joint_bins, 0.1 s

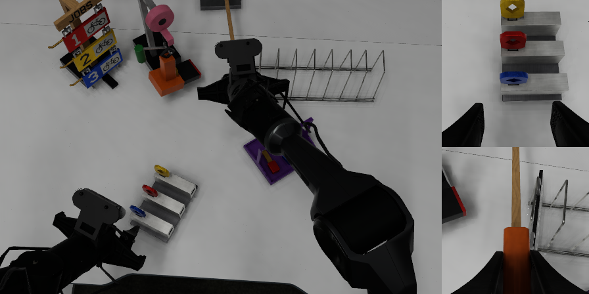R joints 33 122 -92 -33 32 47, 495 -55 144, 64 10 -76, 17 -99 1, 20. L joints -55 70 -20 62 20 -86, 202 138 122, 56 -25 -79, -40 -92 0, 51. Camera 4 -54 954, 40 3 -92, 7 -100 0

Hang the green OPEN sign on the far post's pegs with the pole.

127 119 141 119 126 136 0 128 128 128 128 128 128 128
